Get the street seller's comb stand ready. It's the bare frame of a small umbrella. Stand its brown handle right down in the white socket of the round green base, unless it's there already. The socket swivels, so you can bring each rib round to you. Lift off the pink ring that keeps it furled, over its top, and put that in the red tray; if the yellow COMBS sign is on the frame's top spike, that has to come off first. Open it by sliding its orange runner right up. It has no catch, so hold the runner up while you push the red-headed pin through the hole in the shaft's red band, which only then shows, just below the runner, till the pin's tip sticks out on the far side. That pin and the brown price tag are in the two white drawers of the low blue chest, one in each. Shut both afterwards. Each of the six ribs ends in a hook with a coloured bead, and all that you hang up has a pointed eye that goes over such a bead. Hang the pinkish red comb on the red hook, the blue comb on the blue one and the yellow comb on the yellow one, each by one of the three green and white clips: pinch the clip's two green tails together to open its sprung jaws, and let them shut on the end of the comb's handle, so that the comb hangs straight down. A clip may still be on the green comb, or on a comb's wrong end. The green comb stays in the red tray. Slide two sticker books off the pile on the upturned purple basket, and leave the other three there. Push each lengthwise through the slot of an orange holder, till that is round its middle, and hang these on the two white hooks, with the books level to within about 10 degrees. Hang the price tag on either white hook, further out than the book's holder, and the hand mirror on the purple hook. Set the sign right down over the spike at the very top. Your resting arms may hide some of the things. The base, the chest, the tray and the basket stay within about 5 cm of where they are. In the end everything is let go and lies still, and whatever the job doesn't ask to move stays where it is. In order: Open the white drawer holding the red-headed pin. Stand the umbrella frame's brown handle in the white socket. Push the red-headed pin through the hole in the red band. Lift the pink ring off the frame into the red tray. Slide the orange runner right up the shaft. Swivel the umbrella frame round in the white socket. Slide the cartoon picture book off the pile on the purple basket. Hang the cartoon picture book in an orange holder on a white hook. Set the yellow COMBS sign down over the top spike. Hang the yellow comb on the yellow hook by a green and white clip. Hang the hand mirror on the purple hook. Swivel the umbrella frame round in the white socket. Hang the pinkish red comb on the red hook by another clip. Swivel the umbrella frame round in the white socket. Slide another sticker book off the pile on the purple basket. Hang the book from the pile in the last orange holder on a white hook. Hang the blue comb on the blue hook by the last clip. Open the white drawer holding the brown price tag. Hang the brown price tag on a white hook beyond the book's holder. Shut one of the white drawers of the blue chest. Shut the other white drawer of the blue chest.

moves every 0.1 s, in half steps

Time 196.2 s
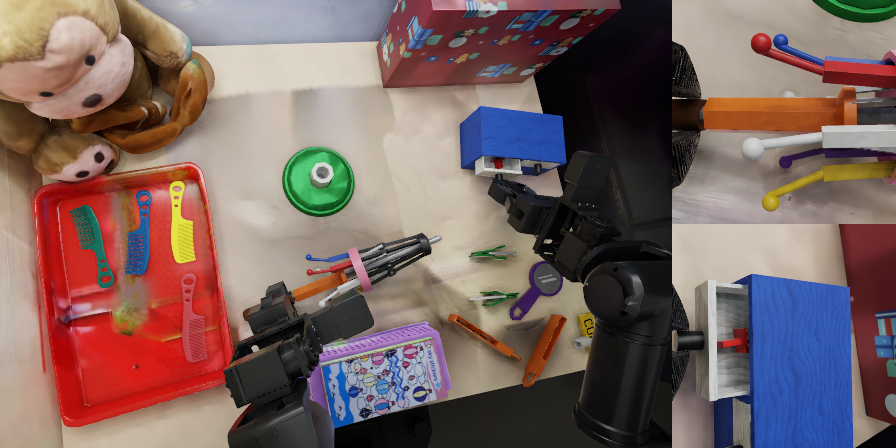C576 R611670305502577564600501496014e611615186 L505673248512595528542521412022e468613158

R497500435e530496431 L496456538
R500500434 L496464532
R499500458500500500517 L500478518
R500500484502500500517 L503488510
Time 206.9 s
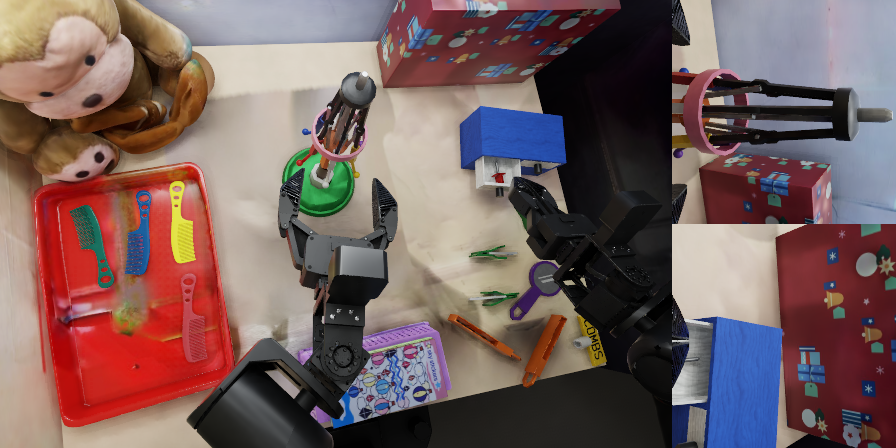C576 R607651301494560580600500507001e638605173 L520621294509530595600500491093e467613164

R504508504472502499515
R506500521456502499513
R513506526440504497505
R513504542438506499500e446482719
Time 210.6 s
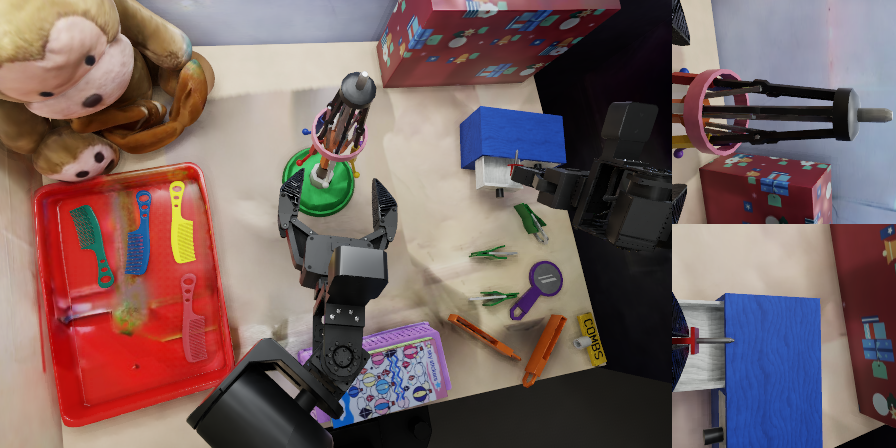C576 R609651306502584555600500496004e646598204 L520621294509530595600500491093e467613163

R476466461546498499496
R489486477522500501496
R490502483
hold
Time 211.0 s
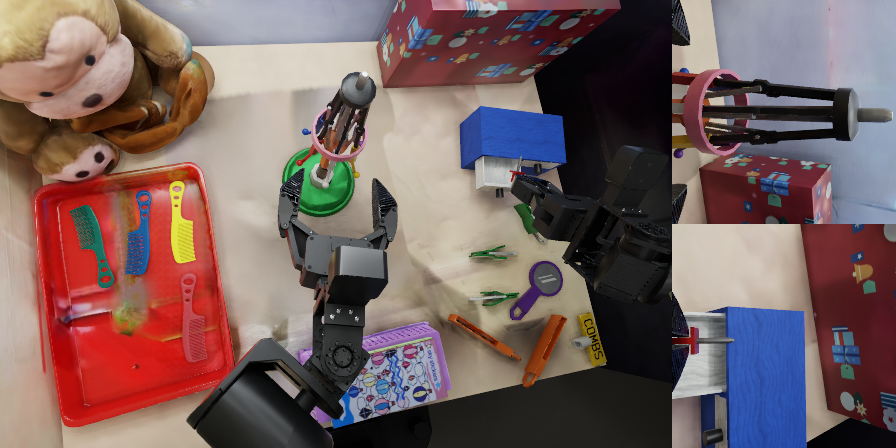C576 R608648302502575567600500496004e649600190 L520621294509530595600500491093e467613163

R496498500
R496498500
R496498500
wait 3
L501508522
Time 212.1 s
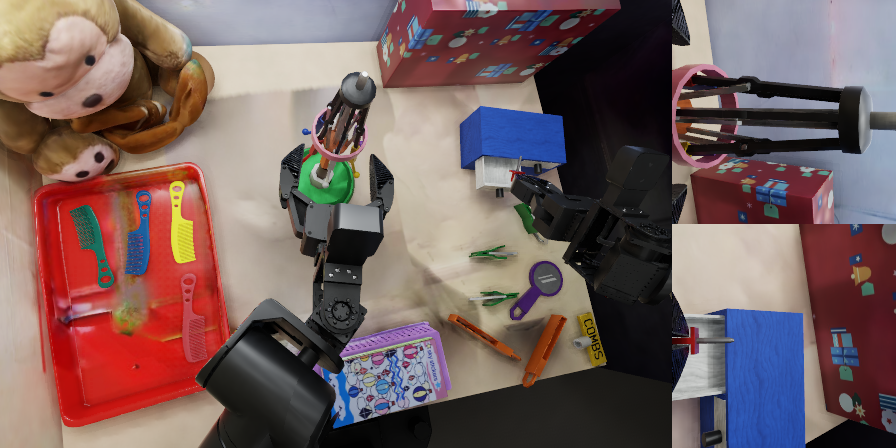C576 R607648302502574567600501496004e649599190 L521625305509530595600500491093e470614172

L508514553
L506506531500500500478
L505502513500500500478
L506500503500500500482
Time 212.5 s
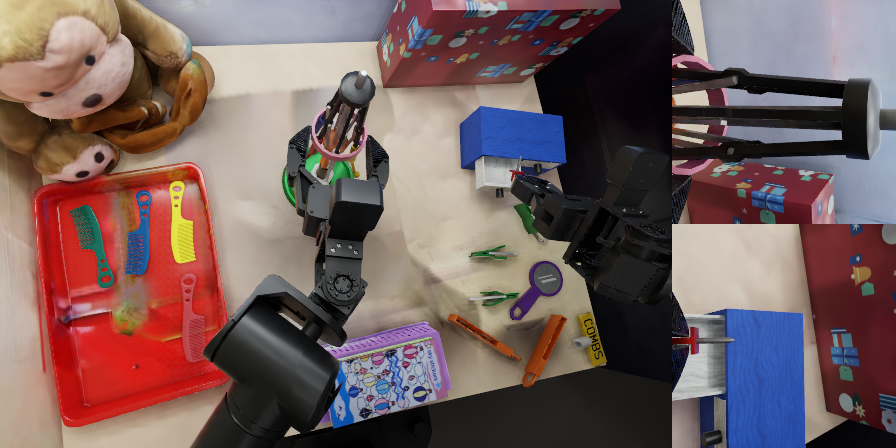C576 R607648302502574567600501496004e649599190 L521626310508530595600500491081e472614176

L504500500500500500491
L504500500500500500491
L504500500500502500491
L502474500
L502448500
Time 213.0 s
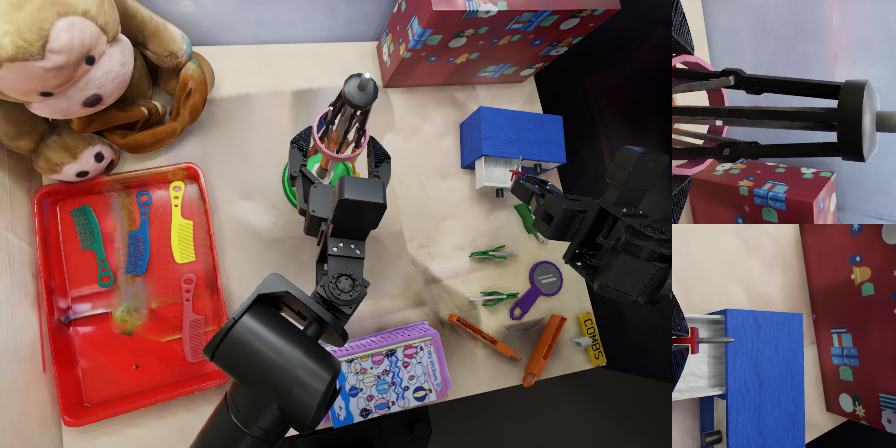C576 R607648302502574567600501496004e649599190 L522625310509531595600500490081e472614178

L500410504
L498392504e499492542
L497372506e506488555
L495366506
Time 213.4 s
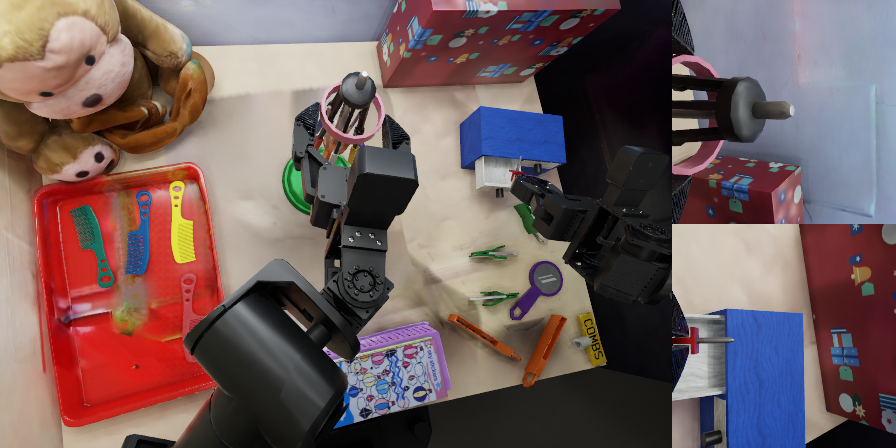C576 R607648302502574567600501496005e649599190 L522606309509532594600500490081e474612186

L495358507506498499490
L495360506506498499490
L473396487504488498490
L447434468502476498490e532496518
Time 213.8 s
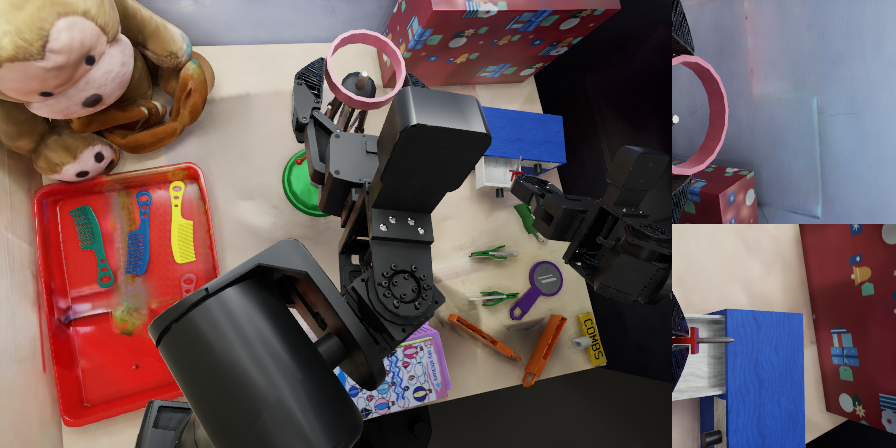C576 R607648302502574567600501496005e649599190 L519584307503531595600501496081e483610196

L426484445498466498490e515512474
L409510433498460498490
L408526423496458498490
L408528423496458498490
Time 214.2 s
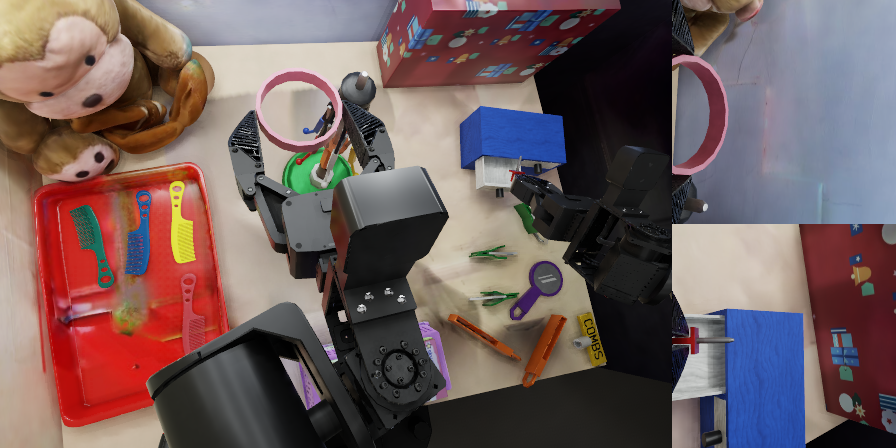C576 R607648302502574567600501496005e649599190 L500585294476532592597501525081e486614186

L414534426496462498490e486518428
L414542428496464498490e475514423
L421556431494470499490
L427564433494474497490
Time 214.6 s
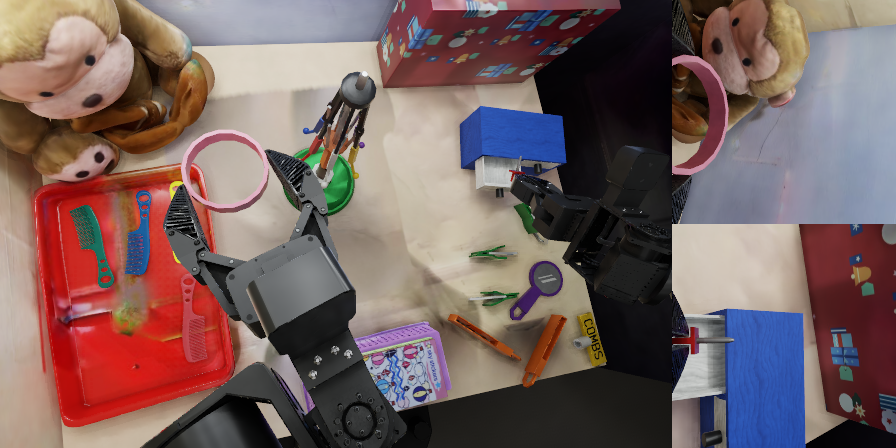C576 R607648302502574567600501496005e649599190 L483594280455535582588500548081e483616170

L431578438494480497490
L434588442494484497490
L434596442492488497490
L438600445492490497490
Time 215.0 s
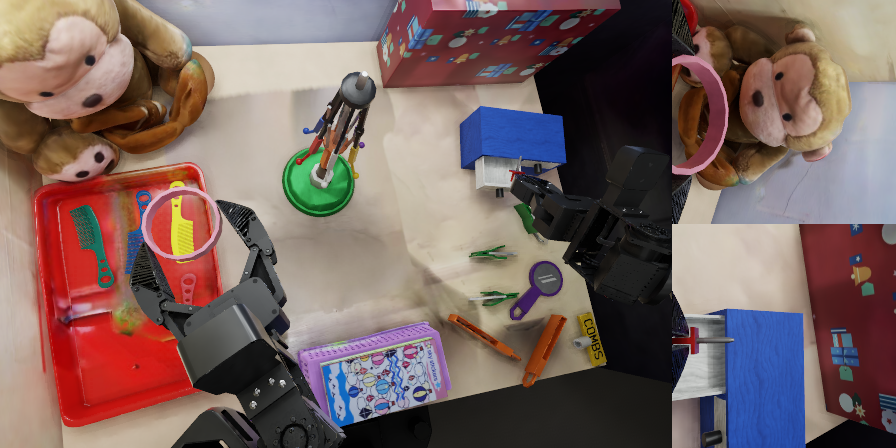C576 R607648302502574567600501496005e649599190 L471610270448538576582498557080e474613150

L434602444492488499490
L436604444490488499490
L436604444490490497490
L436602444492490497490
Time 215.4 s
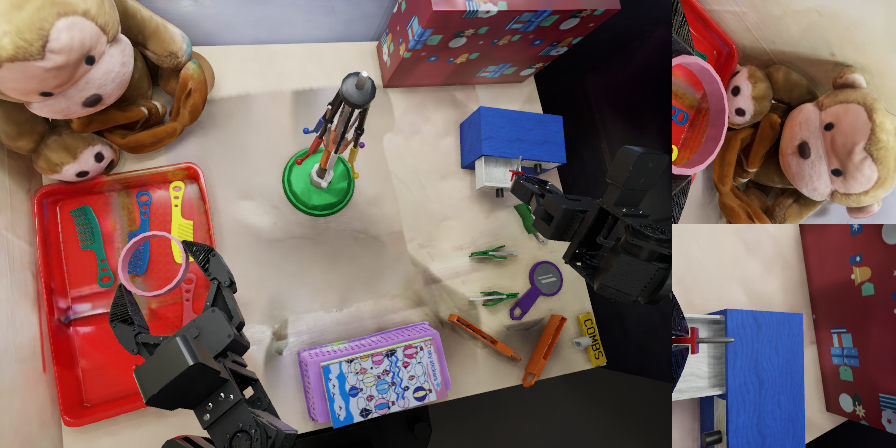C576 R607648302502574567600501496005e649599190 L459630260444543571578498563080e470607133

L434602442492488499490
L434602442492488499490
L436600444494490497490
L436600444494490497490
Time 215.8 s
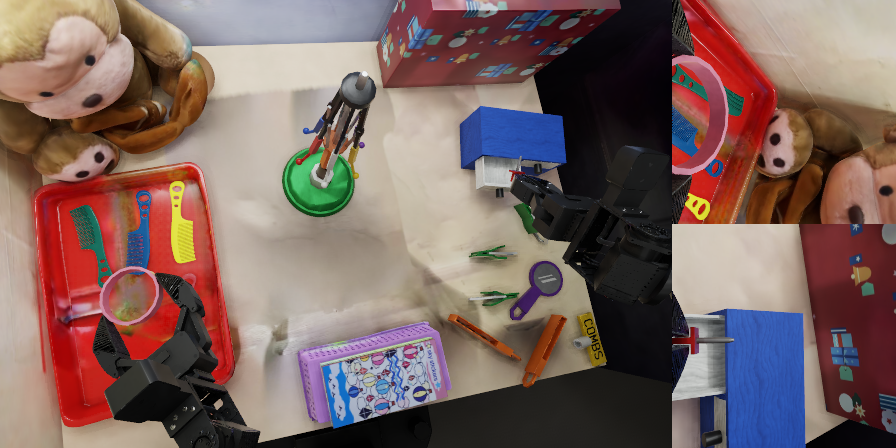C576 R607648302502574567600501496005e649599190 L447649250440546566573499568080e471602125

L441602449492490497490
L447604456494490499490
L465606470496494500490
L484608484
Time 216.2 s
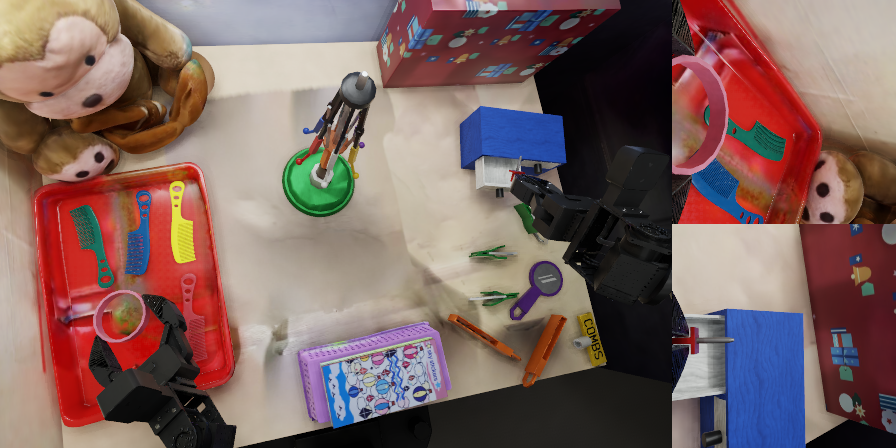C576 R607648302502574567600501496005e649599190 L438670243438548561570500571080e474602124

L496582496
L500560498
L500526502e488506517
L500508500e483502508
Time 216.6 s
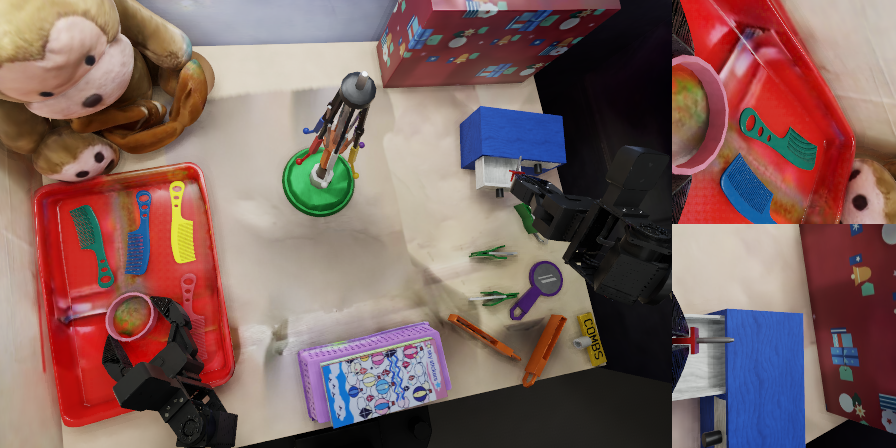C576 R607648302502574567600501496005e649599190 L438680242437549561570500572080e475605128

L500498504
hold
hold
L500498500500498500514
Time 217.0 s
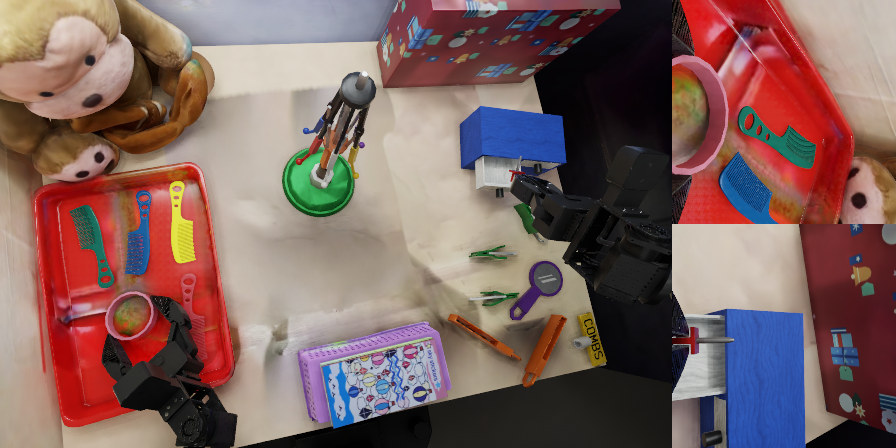C576 R607648302502574567600501496005e649599190 L438680242437549561570501572081e474605128

L500498500500498500513
L502500502500500500511
L502500500500500500505
hold
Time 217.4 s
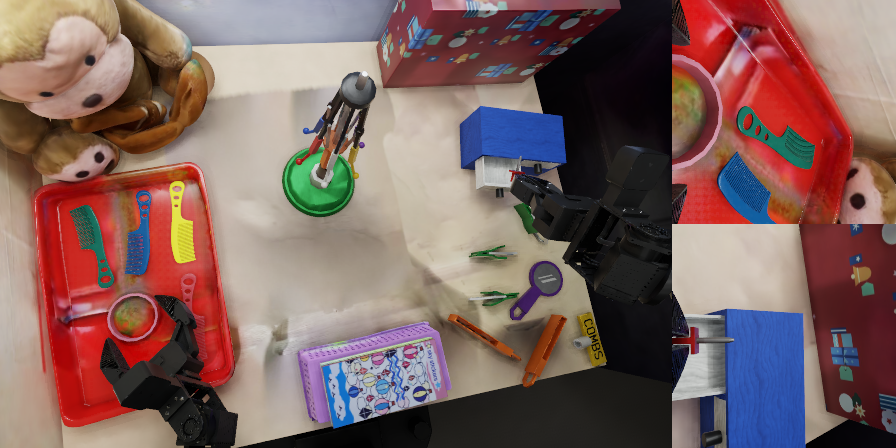C576 R607648302502574567600501496005e649599190 L438680243437549560570501572093e474605128

hold
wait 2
L502476502
L504452502
L515424514504502498500
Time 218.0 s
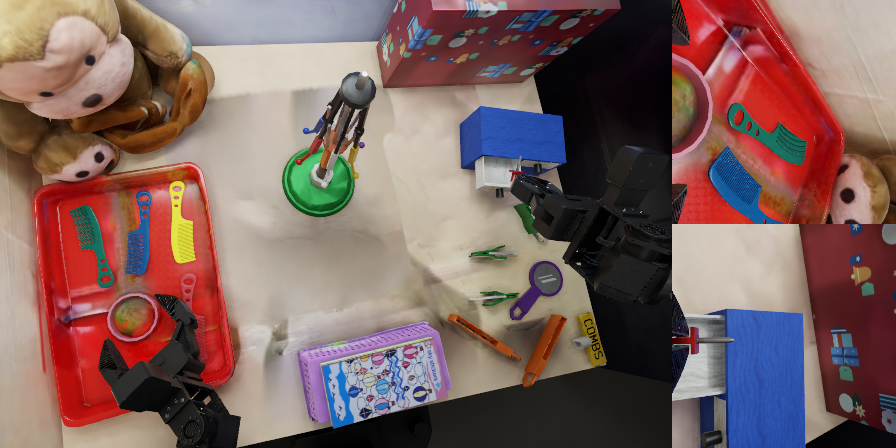C576 R607648302502574567600501496005e649599190 L439674243437549560570501572093e473604127

L526414519
L544432533516512486460
L559458543530524471460e476478477
L564490540537532462460
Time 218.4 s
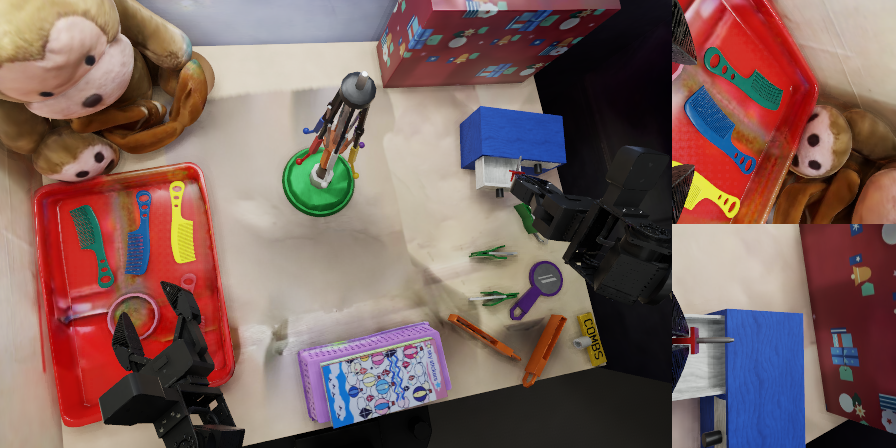C576 R607648302502574567600501496005e649599190 L450662251453547575576479561063e470601124

L566504542543538459473
L566508538544542465487
L564504540546544471494
L573488545548546485500
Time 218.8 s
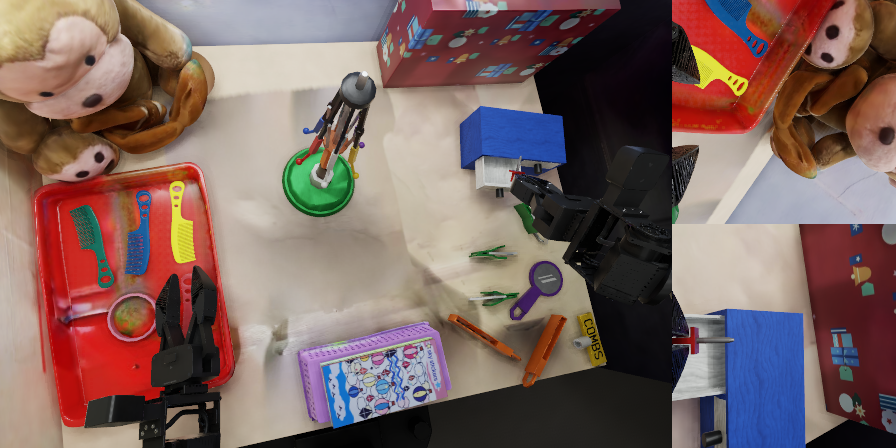C576 R607648302502574567600501496005e649599190 L466661261491524597580444521043e468601125

L575472549551546498500
L582466554547548511500
L580466558542546523500
L583470562530546536500
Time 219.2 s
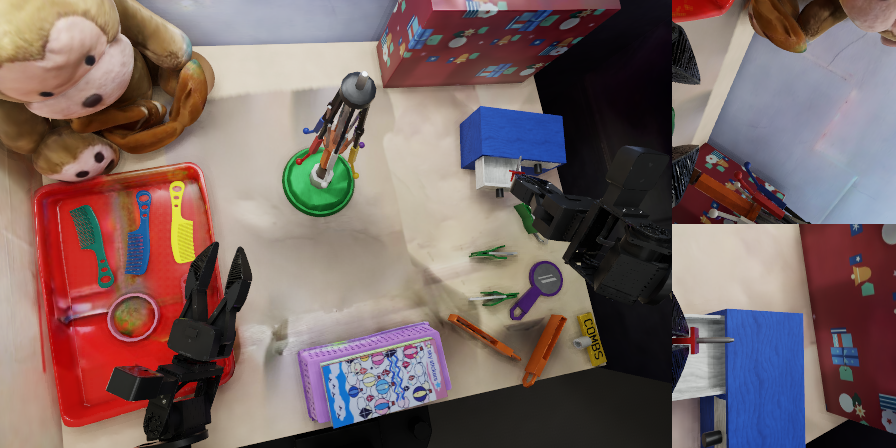C576 R607648302502574567600501496005e649599190 L484653271526494596585454474043e468608140

L587476566521544543500
L587478568516544552500e471512579
L586484570511542558500e465504576
L580486576509532547500
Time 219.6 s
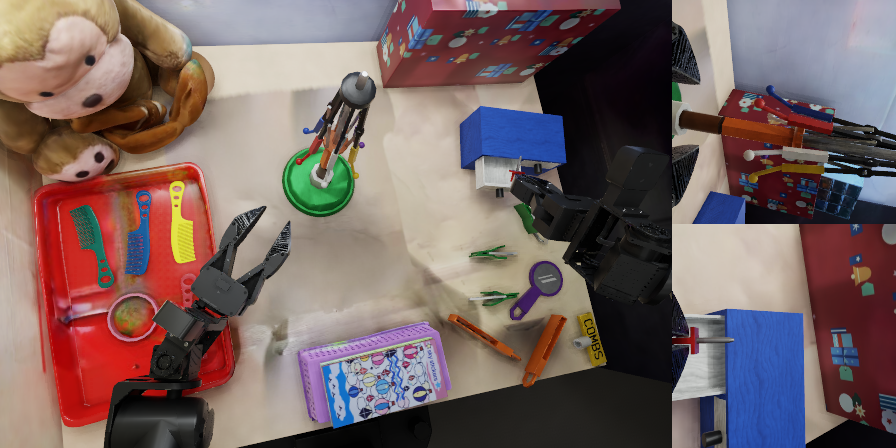C576 R607648302502574567600501496005e649599190 L502651284555501584583489445043e463611155

L577484581508526535500
L565492568504514517500
L544494555
L523502527
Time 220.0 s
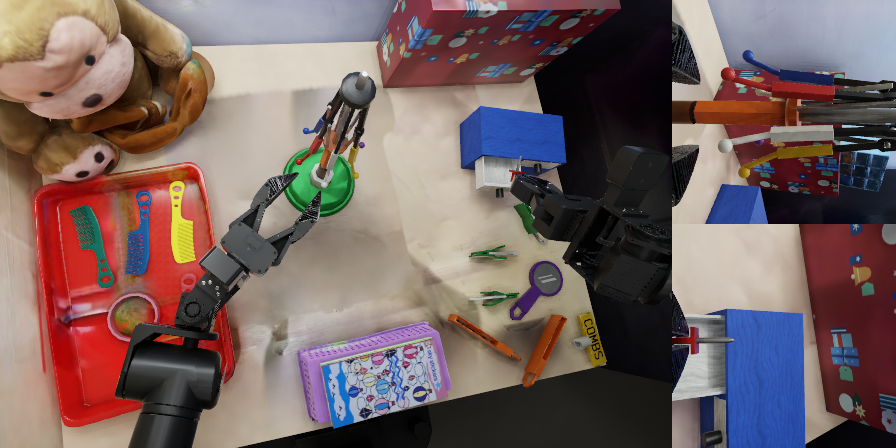C576 R607648302502574567600501496005e649599190 L514650296562505579579500438043e464612167

L507500511
hold
hold
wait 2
L516500522500502500500
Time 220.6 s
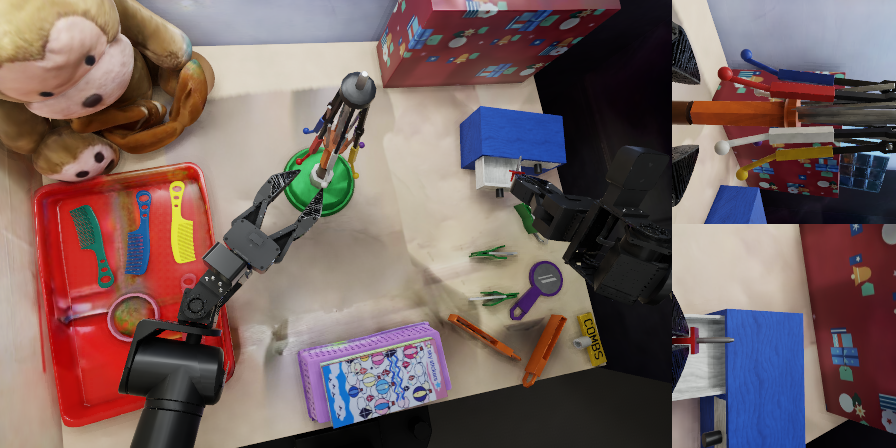C576 R607648302502574567600501496005e649599190 L514650297562505579579500438043e465613169

L533502542500504500500
L544500553500506500500
L544502555
L526500535500502500468
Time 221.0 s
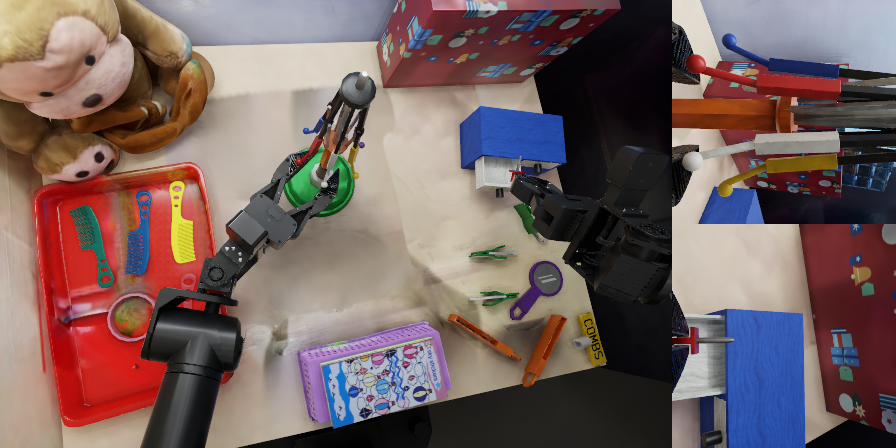C576 R607648302502574567600501496005e649599190 L522650307564505577577500436039e469613179

L511498511500502500468
L498502500500502500475
L498504498500500500489
L498504500500500500489
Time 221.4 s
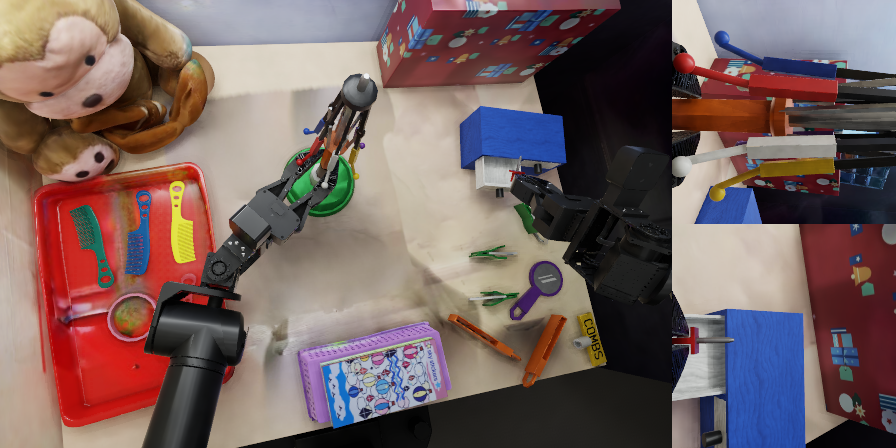C576 R607648302502574567600501496005e649599190 L523650307564505576576500435022e470613180

L500502500500500500490
R482498500509492489496
R466494498519482478496
R433494490530468463496
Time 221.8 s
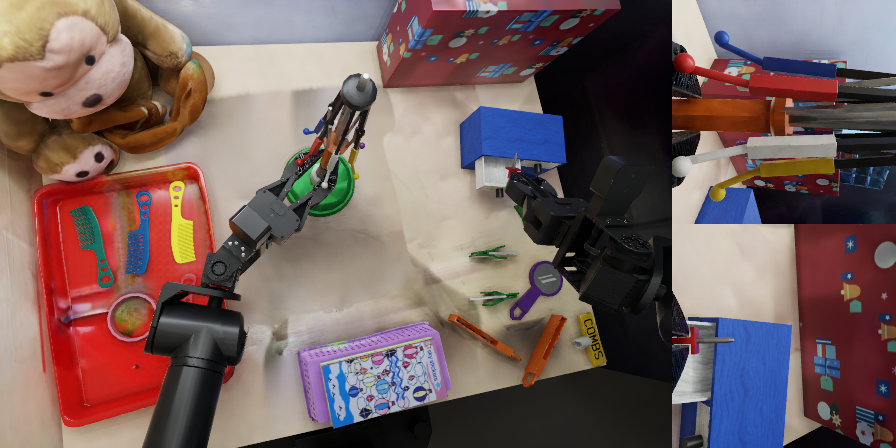C576 R604646303505566575599488504005e650599189 L523650307564505576576500435022e470613180

R419492489542460450496 Le486496502
R402496479542454449496 L500480498e475494493
R402498477540454448496 L502460496
R405494485542456449496e495502522 L500440498
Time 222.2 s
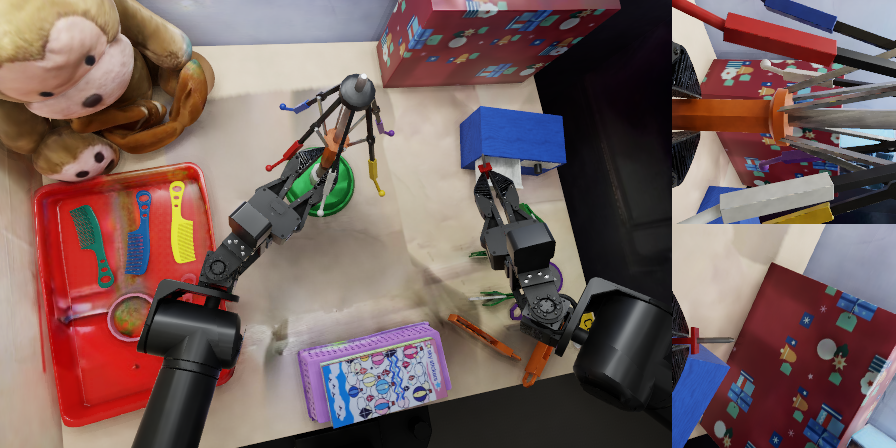C576 R587643301499537593583448521004e652597191 L522647307564507576576500436022e466612179

R407494489544456449496e489506527 L500434500
R409496487542458449496 L502434500
R411494488544458447496 L502434500
R412492492544458447496 L500432500
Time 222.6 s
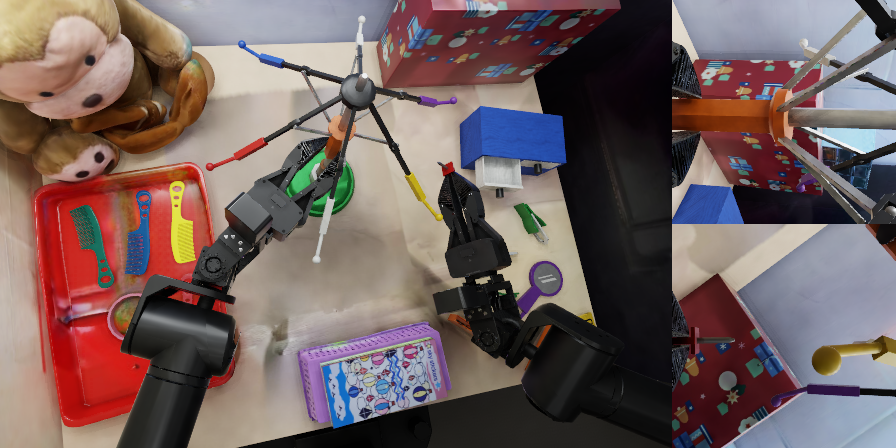C576 R569640299479509597550416519004e649598197 L522636307564507576576500436022e462611176

R412492492544456447496 L500430500
R414488494546458447496 L502454500
R416490494546458447496 L502476500
R432492496537466458496 L500490500
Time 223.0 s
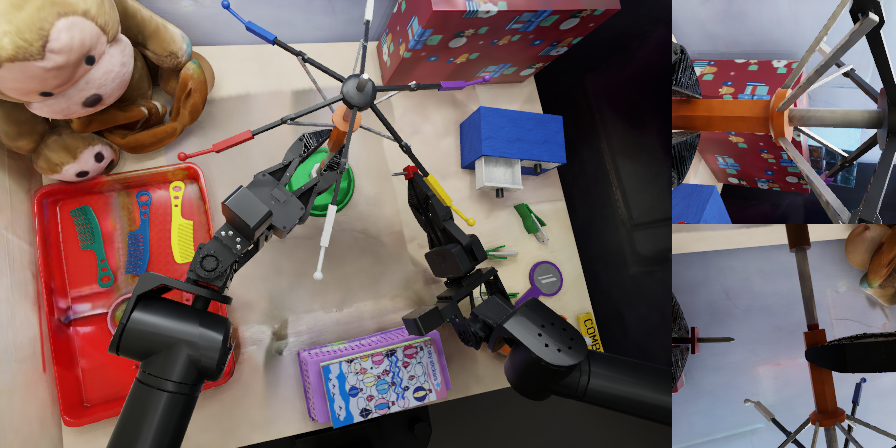C576 R552638297451492587513401498004e647597206 L523630307565506576576500435022e459610175

R450492498528476469496e489498525 L500490500
R474494501514488483496e493502509 L500490500
R492498503504496496496 L500490500
R500498504 L500492500
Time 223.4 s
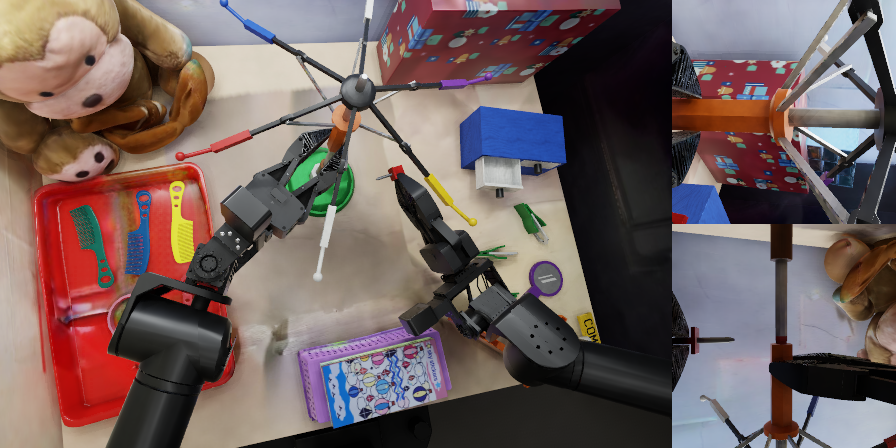C576 R547638297443491581503400491004e646596209 L522629307564506576576500435022e459610175

R502496504 L502494500
R500496504 L502496500
R500496504
R500496504
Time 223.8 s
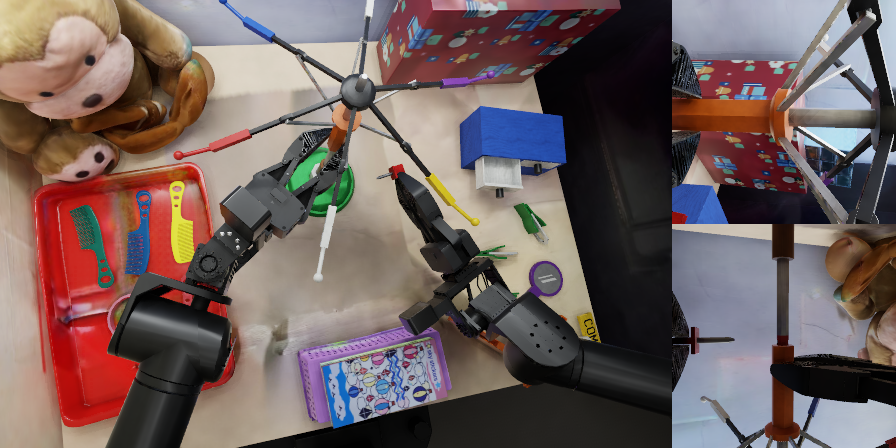C576 R547638297443490581503401490004e645597209 L522629307564505576576500435022e459610175

hold
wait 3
R491498511
R479496524
R465492542500502500496
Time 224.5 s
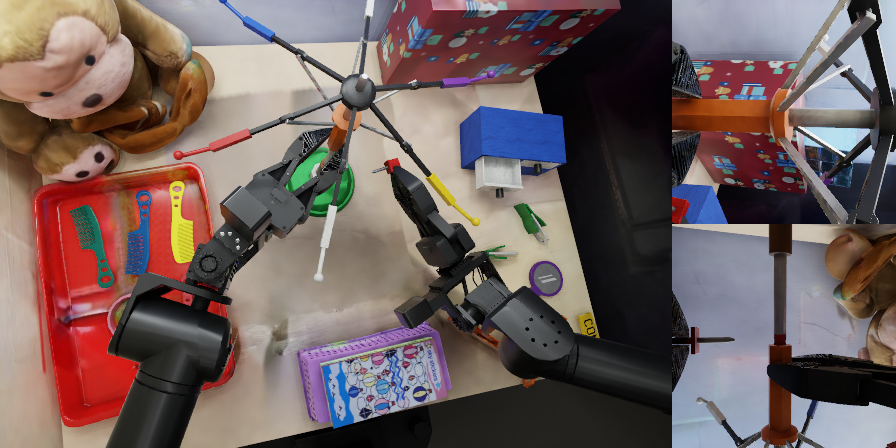C576 R544637300443490581503401490004e643598211 L522629307564505576576500435022e459610175

R457490555
R454488553500504500496
R458490546
R461496520
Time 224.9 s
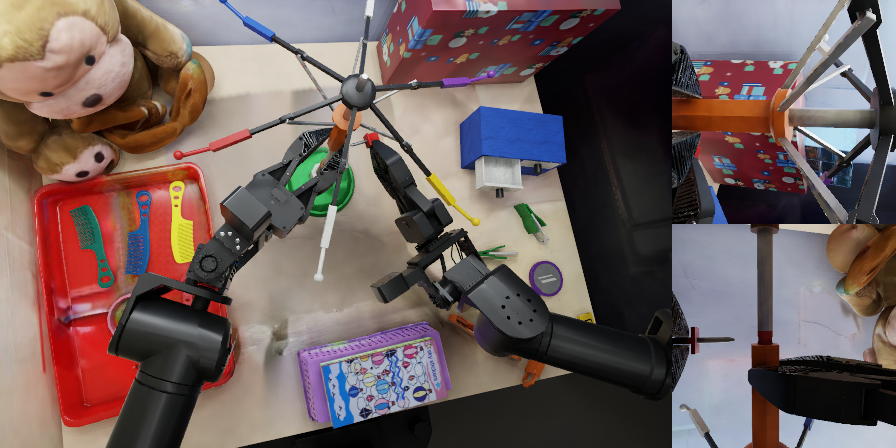C576 R535635309444490583503401490004e635600216 L522629307564505576576500435022e459610175

R470500501
R481502494
R493502495
hold
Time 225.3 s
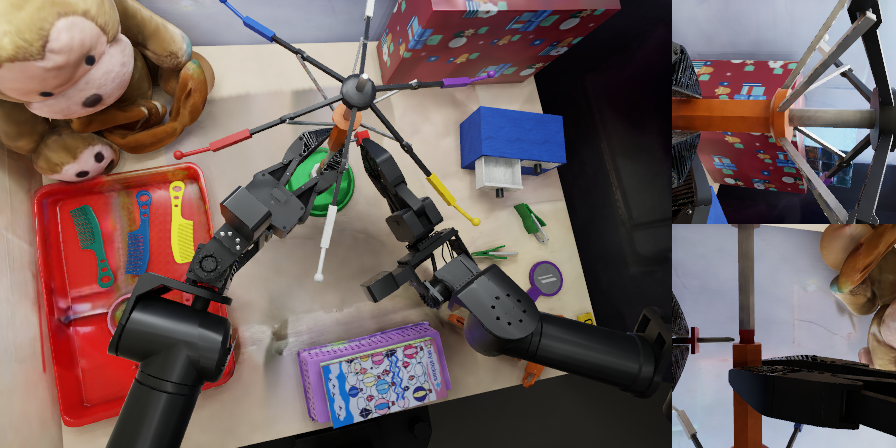C576 R532635309445490583503401490004e632601217 L522629307564505576576500435022e459610175

hold
R498504498
R494504495
R491504493
R487502492
R493504495
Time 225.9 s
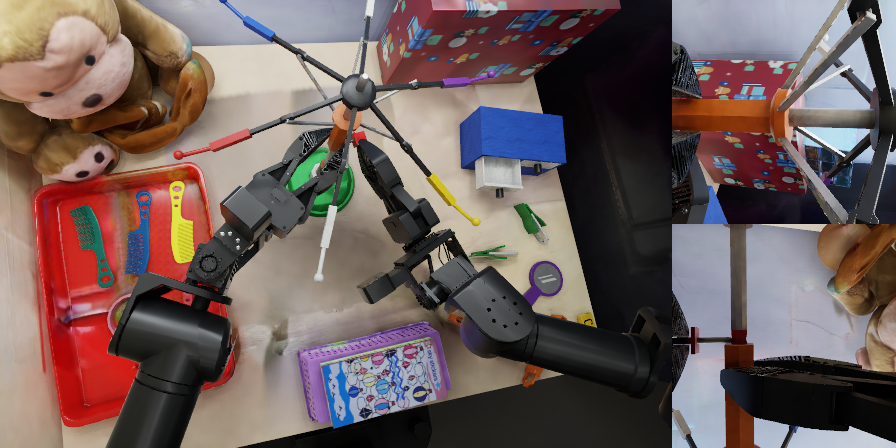C576 R531635309445490583503401490004e631602217 L522629307564505576576500435022e459610175

R493504495
R491502495
R489502493
R487502492
